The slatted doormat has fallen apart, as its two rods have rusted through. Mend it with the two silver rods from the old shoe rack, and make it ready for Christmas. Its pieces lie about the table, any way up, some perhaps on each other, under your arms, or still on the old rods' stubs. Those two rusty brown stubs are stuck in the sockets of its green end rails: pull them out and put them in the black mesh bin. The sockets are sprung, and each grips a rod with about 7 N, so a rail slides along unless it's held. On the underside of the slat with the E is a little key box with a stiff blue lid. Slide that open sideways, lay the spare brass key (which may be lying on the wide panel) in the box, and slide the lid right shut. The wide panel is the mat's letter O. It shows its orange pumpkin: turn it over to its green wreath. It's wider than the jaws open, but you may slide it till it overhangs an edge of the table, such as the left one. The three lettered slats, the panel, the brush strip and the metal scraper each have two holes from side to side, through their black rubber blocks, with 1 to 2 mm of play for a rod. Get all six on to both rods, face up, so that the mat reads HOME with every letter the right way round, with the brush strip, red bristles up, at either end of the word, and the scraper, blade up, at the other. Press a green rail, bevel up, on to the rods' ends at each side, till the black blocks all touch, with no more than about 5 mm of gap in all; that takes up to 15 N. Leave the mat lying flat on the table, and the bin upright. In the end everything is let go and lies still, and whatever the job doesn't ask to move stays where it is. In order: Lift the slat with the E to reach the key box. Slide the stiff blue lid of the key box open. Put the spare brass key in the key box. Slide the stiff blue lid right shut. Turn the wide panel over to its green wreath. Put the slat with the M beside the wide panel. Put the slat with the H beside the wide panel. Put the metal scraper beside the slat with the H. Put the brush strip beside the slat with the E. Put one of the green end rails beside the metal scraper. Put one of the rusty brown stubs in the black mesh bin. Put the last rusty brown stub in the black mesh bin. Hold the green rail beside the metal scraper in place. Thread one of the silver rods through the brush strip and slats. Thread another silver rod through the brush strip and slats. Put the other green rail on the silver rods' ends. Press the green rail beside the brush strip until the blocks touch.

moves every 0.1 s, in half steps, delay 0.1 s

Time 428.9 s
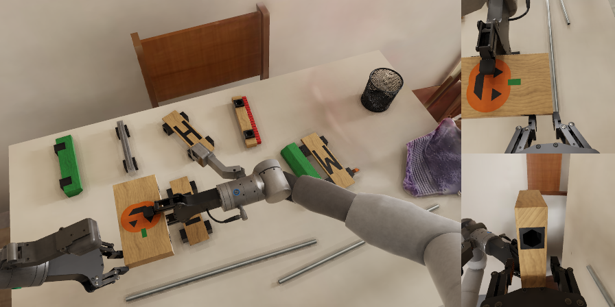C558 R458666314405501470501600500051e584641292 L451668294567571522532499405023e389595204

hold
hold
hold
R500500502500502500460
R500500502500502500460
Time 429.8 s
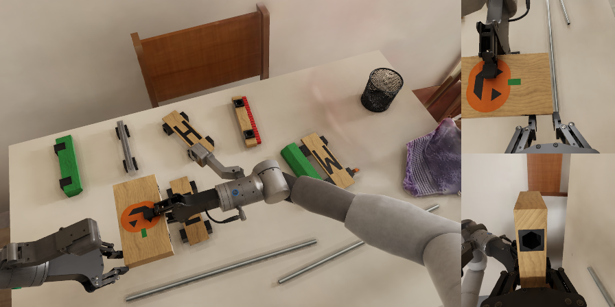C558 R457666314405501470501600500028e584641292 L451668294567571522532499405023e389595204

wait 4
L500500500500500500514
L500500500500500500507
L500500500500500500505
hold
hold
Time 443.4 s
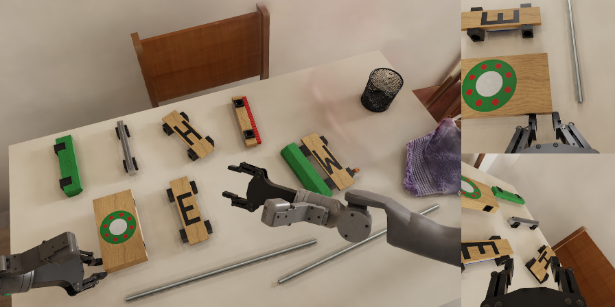C558 R497666336410516541521433571052e623623276 L434690297566571525536499407022e389600211

R508500503494506499500 L505506497
R508498503492506499500 L503508496
R508498503494506499500 L503508496
R504498501 L502506498
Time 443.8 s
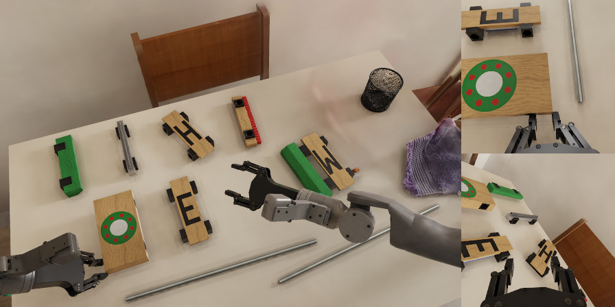C558 R499666337412518544524437574052e624622275 L434691296566571525536499407022e389601211

L504504499
L505502497
L505502497
L503502496
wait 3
L498510498504498501490
L494520497508494501490
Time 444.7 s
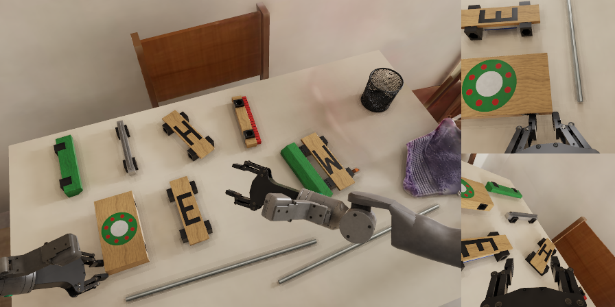C558 R499666337412519545524437574052e624621275 L434692296566571525536500407022e389601211

L495524495
L499522496
L500518500
L498510500
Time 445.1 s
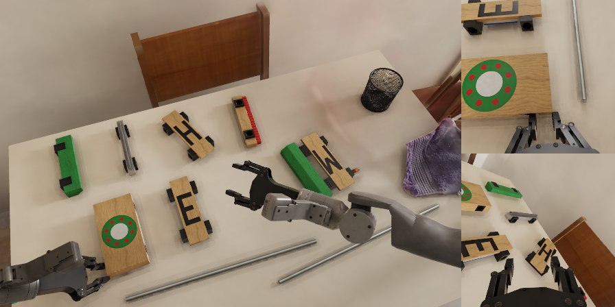C558 R499666337412519545524437574052e624621275 L434696296565571528538502407022e389602211

L498510502
L498512502
L498514500
L498514500
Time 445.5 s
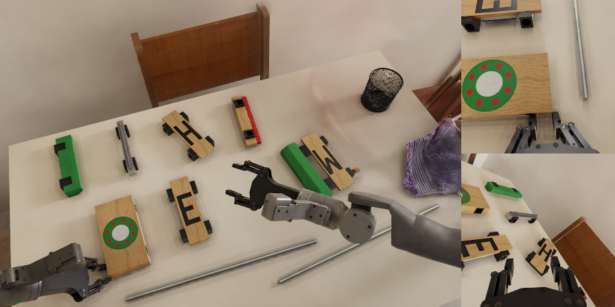C558 R499666337412519545524437574052e624621275 L434698296565571528538502407022e390603212

L498508502
L498504500
hold
hold
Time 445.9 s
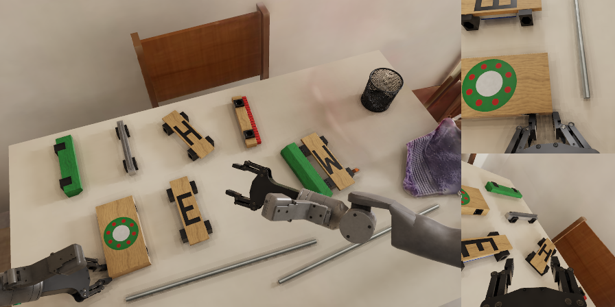C558 R499666337412519545524437574052e624621275 L434699296565570528538503407022e390603212

L498502500500500500514
L498502500500500500508
L498502500500500500505
hold
hold
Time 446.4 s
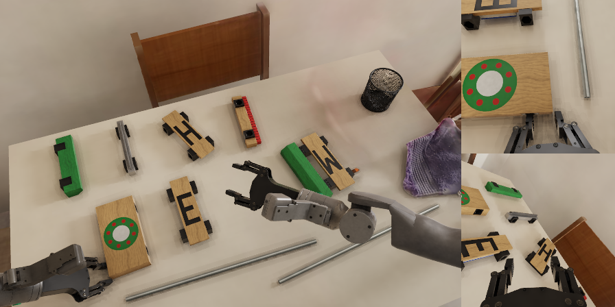C558 R499666337412519545524437574052e624621275 L433700296565570529538503407030e390603212

hold
L487490494
L471482489
L463476490
L463474490
L476482496
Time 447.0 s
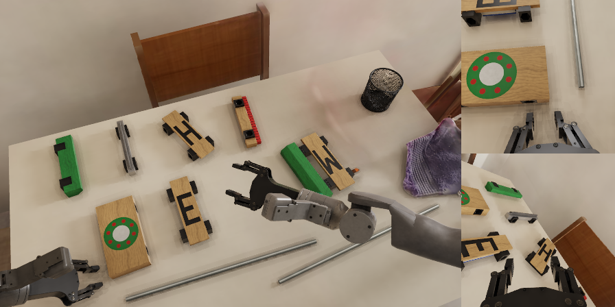C558 R499666337412519545524437574052e624621275 L429697293565570528537502407029e389602210

L490492500
hold
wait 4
R504502503498500500500e500498500
R511506504494504501500e504492501
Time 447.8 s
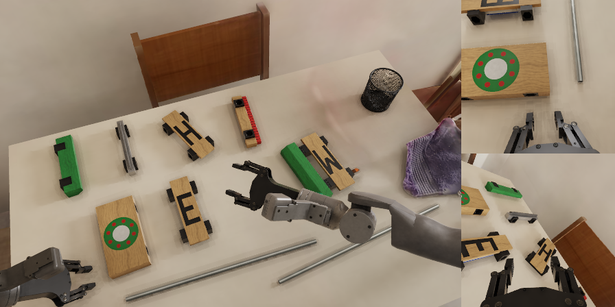C558 R499666337412519545524437574052e624621275 L426695293565570528538503407029e389601208

R525510508487508502500e508484499
R537516510479510503500e513476498
R548520514475514504500e515470496
R562526519473518505500e517464495
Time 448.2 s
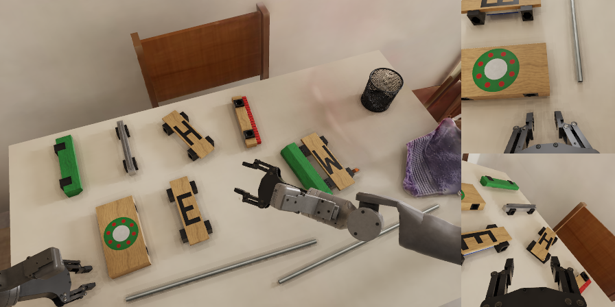C558 R506669339415523548531447579052e626617275 L426695293565570528537503407029e389601208

R573528523471524505500e519458493
R586530529469528505500e520456489
R595528528469530505500e521454485
R604530530469534505500e519452485
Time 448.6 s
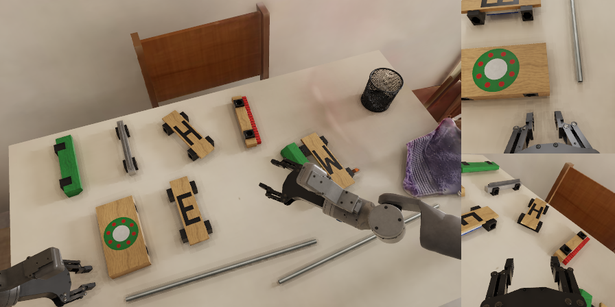C558 R522674345424531558549469581052e630609273 L426695293565570528537503407029e389601208

R611528527470538507500e517452483
R613524526473540505500e516456480
R612522521475538504500e514458480
R607518516479536504500e512462480
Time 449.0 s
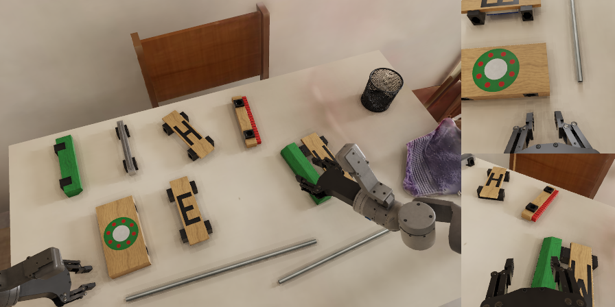C558 R543680350439541568570487570052e633600270 L426695293565570528537503407029e389601208

R597516513483534505500e509468481
R580514506487528504500e507476485
R560510502491520503500e504482489
R537506498494512501500e503488492
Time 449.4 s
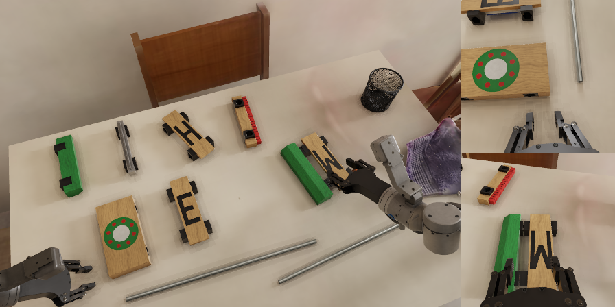C558 R563683353455548575586499552052e635594266 L426695293565570528537503407029e389601208

R514504498e501496496
hold
hold
hold
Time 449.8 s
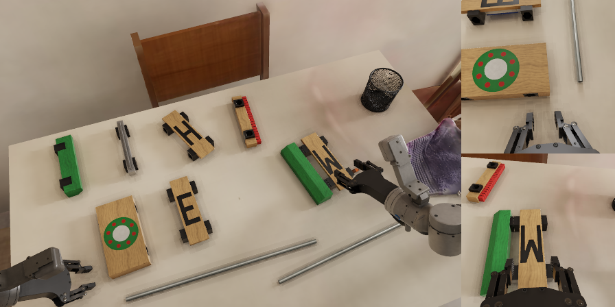C558 R568684353459550576588500547052e636592265 L426695293565570528537503407029e389601208

hold
R495510505500500500518
R492518513500500500518
R493520515500500500511
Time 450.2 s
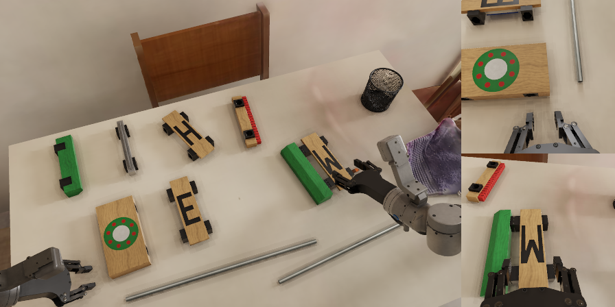C558 R567685354459550576588501547063e635593266 L426695293565570528537503407029e389601208

R496516513
R496514511
R496514511
R496512511
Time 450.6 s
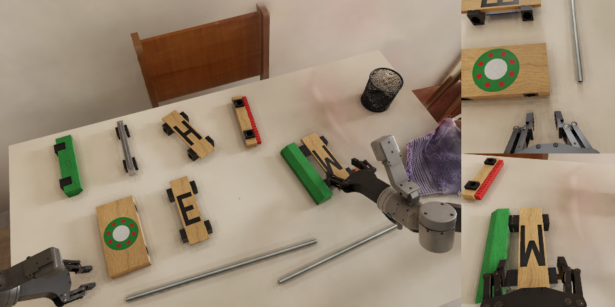C558 R566688356459550576588501547070e634597268 L426695293565570528537503407029e389601208

R494510509
R494510509
R496508510
R499508508
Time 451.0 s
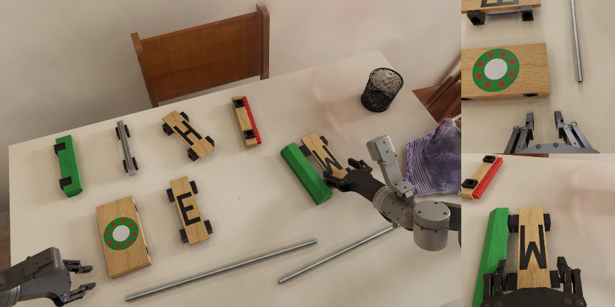C558 R565691358459550576588501547070e633600269 L426695293565570528537503407029e389601208

R497506508
R497506508
R497504506
R497504506
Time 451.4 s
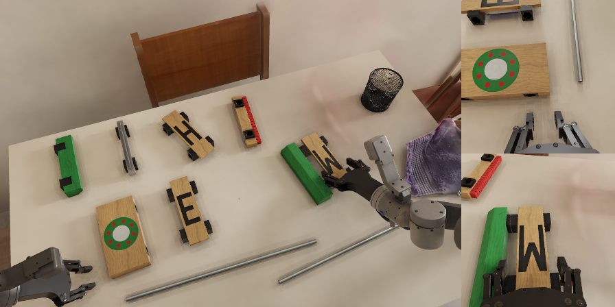C558 R564692359459550576588501547070e633601270 L426695293565570528537503407029e389601208

R497504506
R499504508
R497506508
R497506508
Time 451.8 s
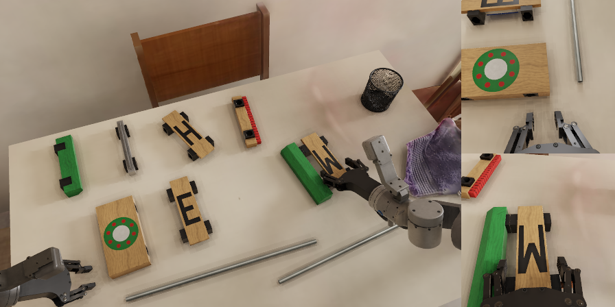C558 R564694360459550576588501547070e632602271 L426695293565570528537503407029e389601208

R497506508
R497504508
R497504508
R497502506
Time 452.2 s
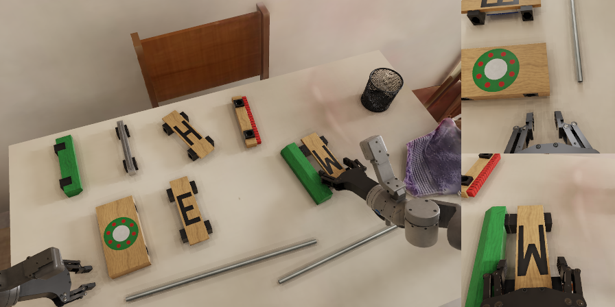C558 R564695361459551576588501547070e632604272 L426695293565570528537503407029e389601208

hold
hold
hold
hold
R500498502502500500460
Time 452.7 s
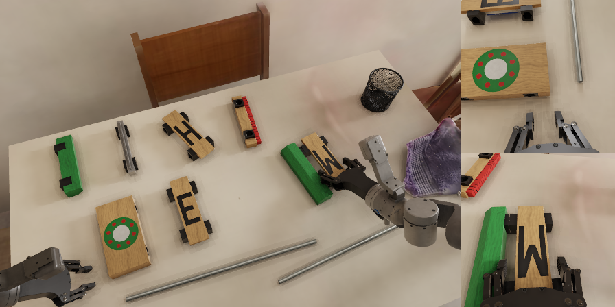C558 R563695361459550576588501547070e632604272 L426695293565570528537503407029e389601208

R500500500500500500460
R502500500500500500460
R502500498500500500460
R502502498500500500460
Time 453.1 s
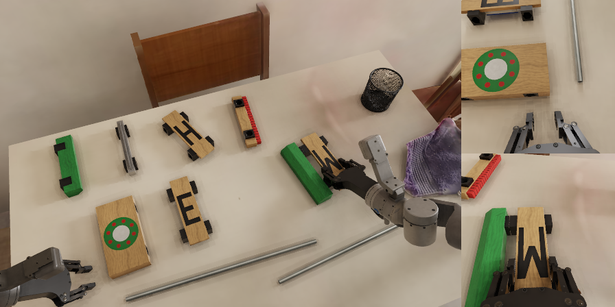C558 R563695361459550576588500547046e632604272 L426695293565570528537503407029e389601208

R502500498500500500460
R500500500
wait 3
R489500494500506500490
R480500488500512500490
R469502482500510502490
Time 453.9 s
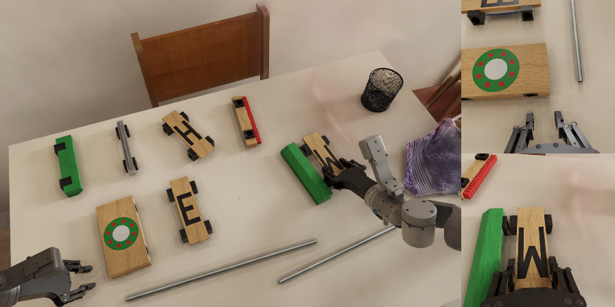C558 R563695361463550578590499544046e631605272 L426695293565570528537503407029e389601208

R467502480500510502490
R469502480500510502490
R465502478498510502490
R467502480498512500490
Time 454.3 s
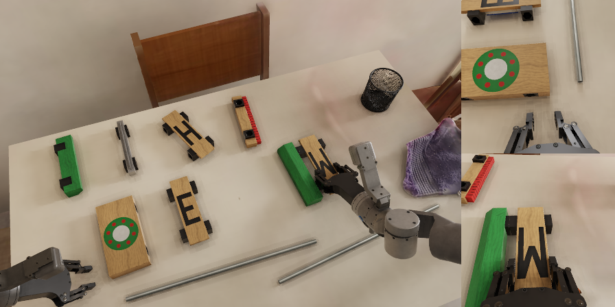C558 R559695358470549582594499535046e630608274 L426695293565570528537503407029e389601208

R463502479498510502490
R463502479500510502490
R467502480500512502490
R465502478498510502490
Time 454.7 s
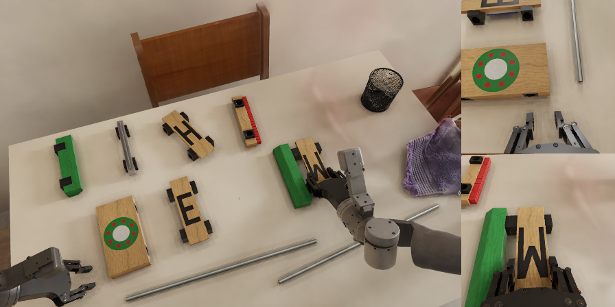C558 R554695356479549584597499525046e627613276 L426695293565570528537503407029e389601208

R465502480498510502490
R465502480500512502490
R465502480500512502490
R465502480498510502490
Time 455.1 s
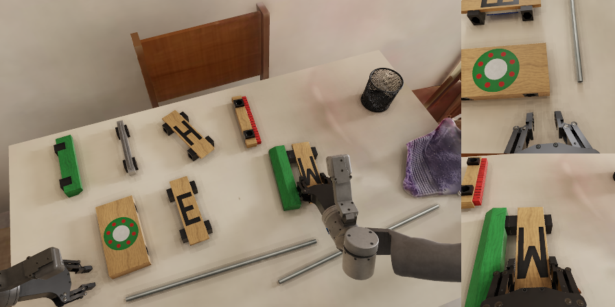C558 R549695353486549586599499516046e624619278 L426695293565570528537503407029e389601208

R467502480498510502490
R467502480500510502490
R465502480500512502490
R467502482500512502490
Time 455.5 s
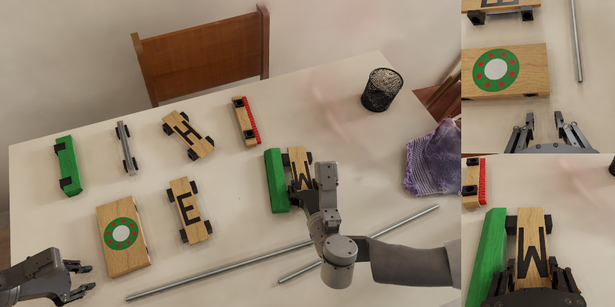C558 R544695350494549587600499507046e618625280 L426695293565570528537503407029e389601208

R468502484500512502490
R472502483500512502490
R471502483500512502490e471576446
R471502483498512500490e466612389
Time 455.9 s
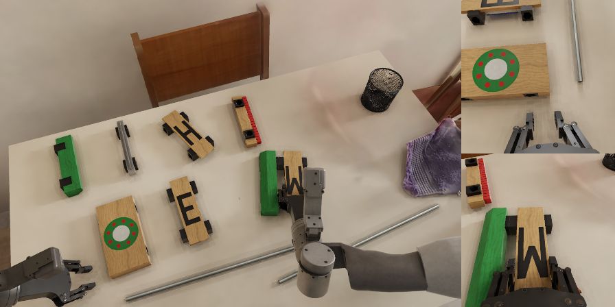C558 R539695346502549587600500498046e611632282 L426695293565570528537503407029e389601208

R483510479495516503490
R509510485497512504490
R525504494e508514453
R533502496e518504454
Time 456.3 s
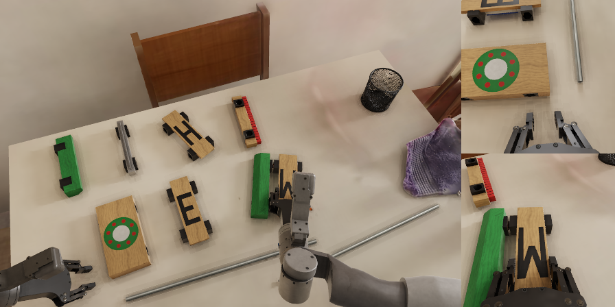C558 R535695344508549587600500491046e606649265 L426695293565570528537503407029e389601208

R523502494
R521502496
R527502497
R531502497e518498465
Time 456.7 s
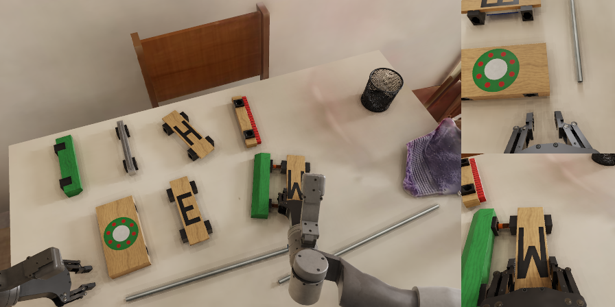C558 R540695343508549587600500490046e609649259 L426695293565570528537503407029e389601208

R521502497e507508461
R523502494
R527502495
R531502495
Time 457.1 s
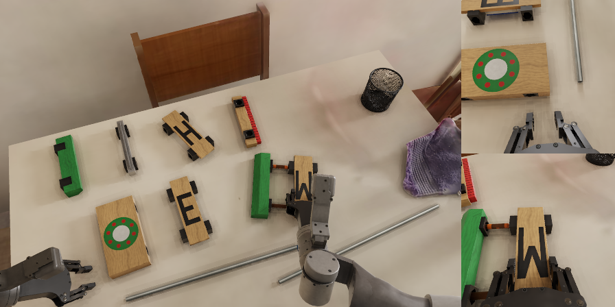C558 R545695342508549587600501490046e612648254 L426695293565570528537503407029e389601208

R521502497e507500471
R519502497e504504464
R523502494
R527502497
